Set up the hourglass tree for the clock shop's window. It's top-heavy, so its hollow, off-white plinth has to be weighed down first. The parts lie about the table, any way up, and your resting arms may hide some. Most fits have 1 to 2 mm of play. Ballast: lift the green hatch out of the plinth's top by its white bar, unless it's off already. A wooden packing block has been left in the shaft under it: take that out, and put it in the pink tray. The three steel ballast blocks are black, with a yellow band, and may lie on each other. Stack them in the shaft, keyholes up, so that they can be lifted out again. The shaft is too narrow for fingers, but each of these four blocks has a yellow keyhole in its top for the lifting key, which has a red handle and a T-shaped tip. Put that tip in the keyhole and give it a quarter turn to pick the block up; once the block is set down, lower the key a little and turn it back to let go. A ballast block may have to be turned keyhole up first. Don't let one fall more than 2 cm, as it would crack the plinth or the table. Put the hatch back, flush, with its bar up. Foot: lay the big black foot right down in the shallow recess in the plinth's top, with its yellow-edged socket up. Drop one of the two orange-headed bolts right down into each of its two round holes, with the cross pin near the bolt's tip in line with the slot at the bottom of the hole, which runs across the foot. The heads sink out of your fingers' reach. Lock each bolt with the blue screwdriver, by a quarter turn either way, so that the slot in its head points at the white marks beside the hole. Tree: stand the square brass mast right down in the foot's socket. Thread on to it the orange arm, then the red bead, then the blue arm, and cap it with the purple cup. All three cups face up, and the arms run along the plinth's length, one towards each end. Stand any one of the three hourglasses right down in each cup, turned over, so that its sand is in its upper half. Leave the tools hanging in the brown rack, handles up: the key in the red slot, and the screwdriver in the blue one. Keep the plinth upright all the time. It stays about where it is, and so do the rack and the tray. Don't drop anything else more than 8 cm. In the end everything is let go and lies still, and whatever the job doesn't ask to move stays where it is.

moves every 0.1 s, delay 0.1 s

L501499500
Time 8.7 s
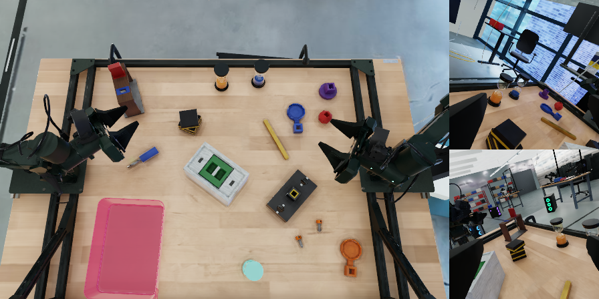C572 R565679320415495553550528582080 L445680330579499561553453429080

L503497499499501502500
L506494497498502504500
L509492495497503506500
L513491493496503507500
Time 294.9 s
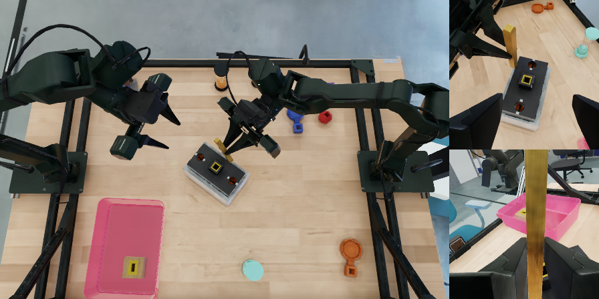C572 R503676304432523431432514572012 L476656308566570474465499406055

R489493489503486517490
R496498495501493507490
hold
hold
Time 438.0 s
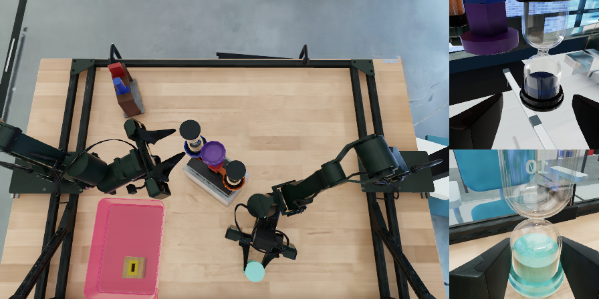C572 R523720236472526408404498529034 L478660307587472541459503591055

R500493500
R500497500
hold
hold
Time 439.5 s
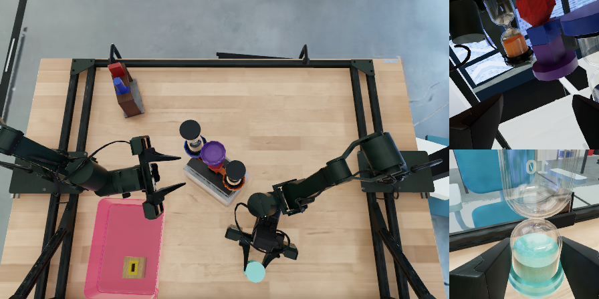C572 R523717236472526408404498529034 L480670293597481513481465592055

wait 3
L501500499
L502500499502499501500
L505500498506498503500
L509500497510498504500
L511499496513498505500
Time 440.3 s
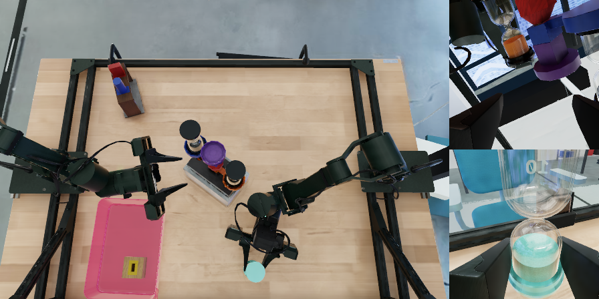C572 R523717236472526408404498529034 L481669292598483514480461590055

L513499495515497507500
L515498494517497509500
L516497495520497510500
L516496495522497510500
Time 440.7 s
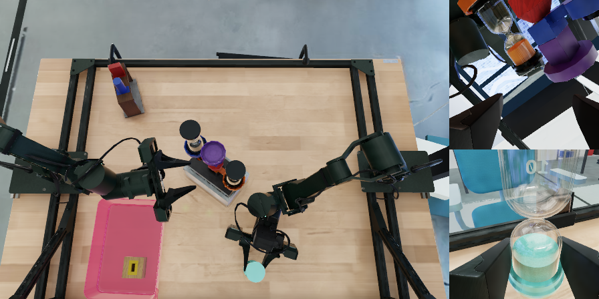C572 R523717236472526408404498529034 L487668290599490513483440578055

L516495495525498511500
L515493494526498512500
L514493494528499513500
L512492494529500513500
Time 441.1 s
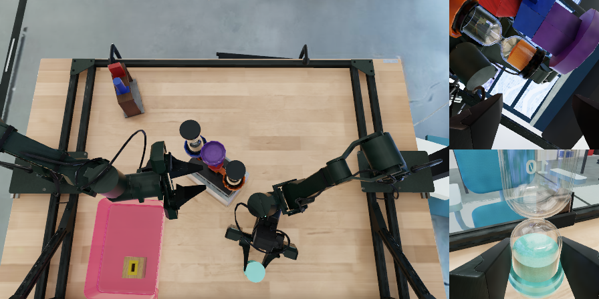C572 R523717236472526408404498529034 L492667288599500514492418557055

L511491497530500514500
L509490498531501514500
L506487498532502514500
L503487499532503515500
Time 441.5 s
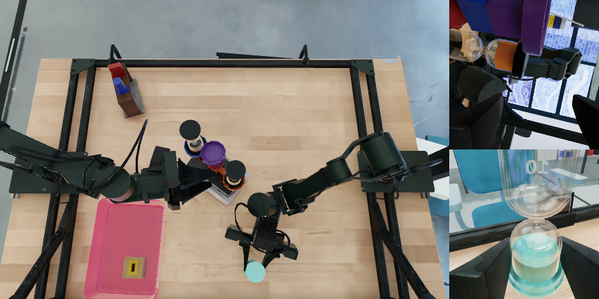C572 R523717236472526408404498529034 L497662286598515515513402514055

L500486500532504516500
L497487502531505516500
L494485503531506515500
L492486504530507515500
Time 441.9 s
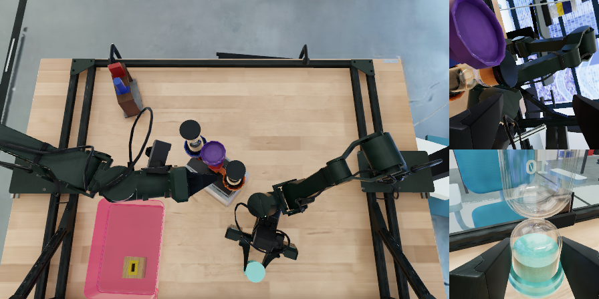C572 R523717236472526408404498529034 L498657286594529518533411470055

L489486505529508515500
L487486505529509515500
L485486506527508515500
L484486507525509514500
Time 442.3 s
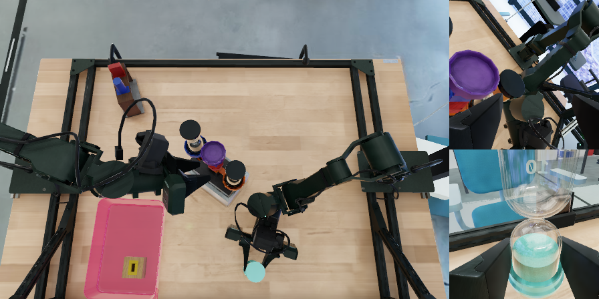C572 R523717236472526408404498529034 L494651287590540520543434438055

L483487508524509513500
L483489508522508513500
L483489507520508512500
L484490507517508510500
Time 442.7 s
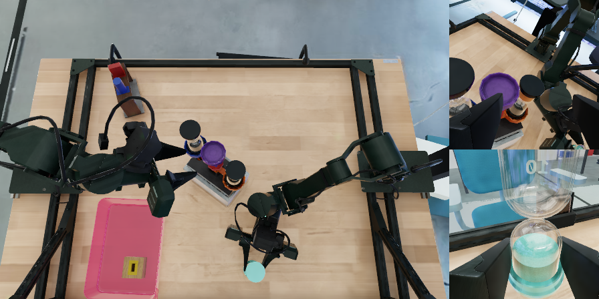C572 R523717236472526408404498529034 L487645290583550524542471414055

L486492506515507509500
L487493505513506508500
L490496504510505507500
L493497503507504504500
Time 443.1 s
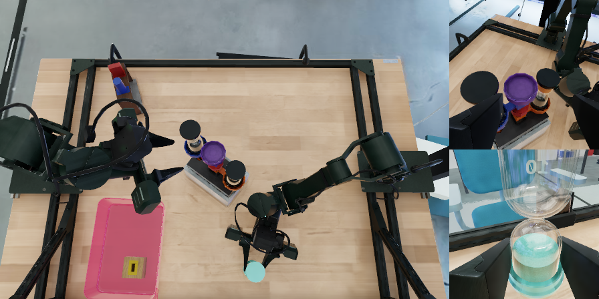C572 R523717236472526408404498529034 L481642292579555526536493407055

L496498502504502502500
L498499500
hold
hold
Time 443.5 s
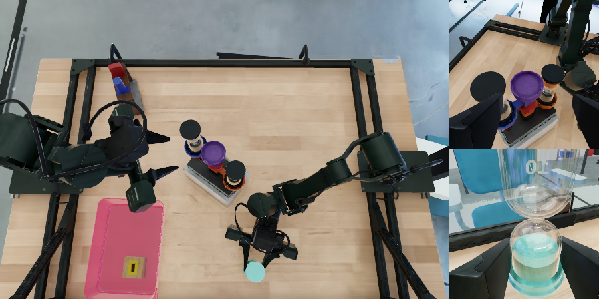C572 R523717236472526408404498529034 L480641293578557527533499406055

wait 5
R500497500500500502490
R498487503500500507490
R497474507500499515490
R496460511500499523490
R499450514501499529490
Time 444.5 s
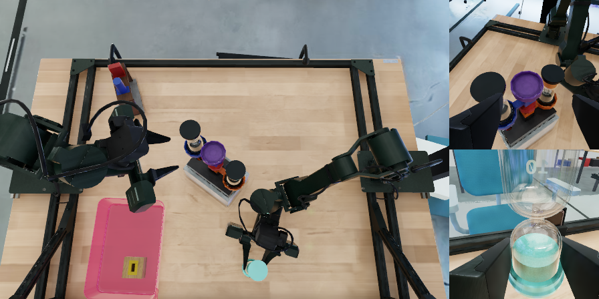C572 R523713237470523408405489528034 L480641293578556527533499406055

R502442517503500534490
R505436520504501538490
R510434522505502542490
R516432523506503545490
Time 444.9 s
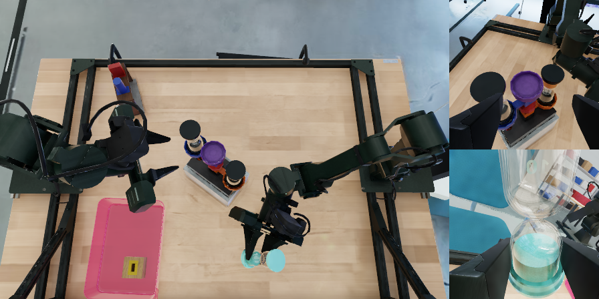C572 R523687245462508408424441527035 L480641293578557527533499406055

R522433524507504545490
R528436524508505546490
R532442523509507545490
R534448521509508543490
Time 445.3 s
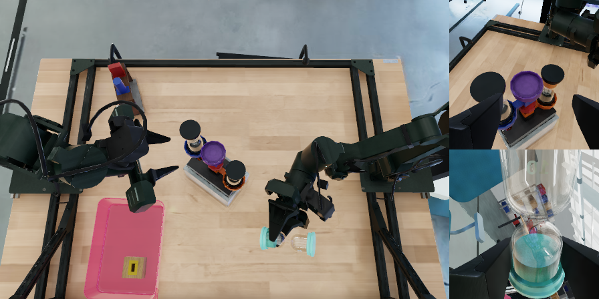C572 R531660254458490410476405522035 L480641293578557527533499406055

R535454518509508540490
R534462516508508536490
R532470513507507532490
R527477510506506526490
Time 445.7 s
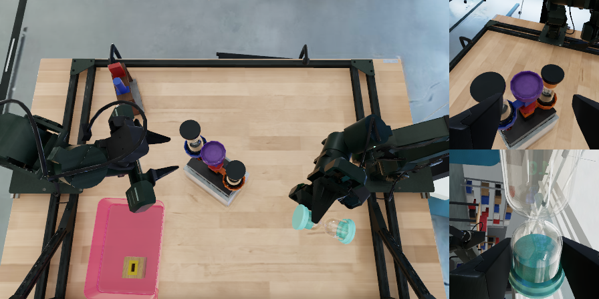C572 R542644261457478412526404512035 L480641293578557527533499406055

R520484507505505519490
R512491504503503511490
R505497502501501504490
hold
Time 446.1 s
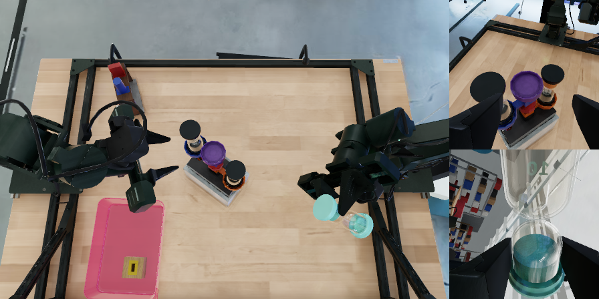C572 R551636264459471414553415503034 L480641293578557527533499406055

hold
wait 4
R498500500501501501490
R493499502502503503490
R486497505504505506490
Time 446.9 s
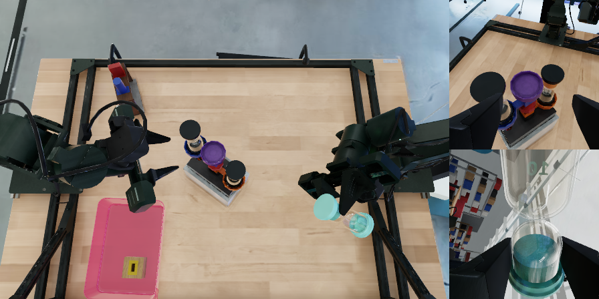C572 R550636265459471414553415502034 L480641293578557527533499406055

R478496509505508510490
R472496512507511512490
R466496515509513514490
R462496519511515516490
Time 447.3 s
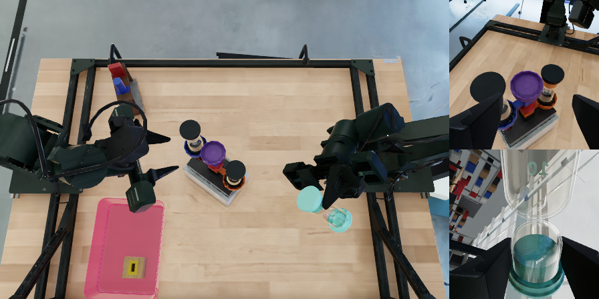C572 R541635268452472417564424489034 L480641293578557527533499406055

R459498522512516517490
R457500525513516517490
R456502527515517518490
R456503530516517517490
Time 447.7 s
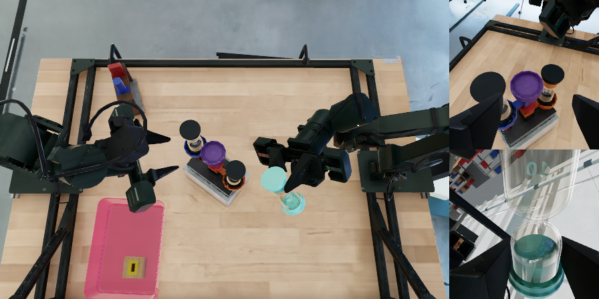C572 R524635278441473423574445463035 L480641293578557527533499406055

R457505531516517516490
R460507532515516515490
R463508531515515514490
R467509529514514512490
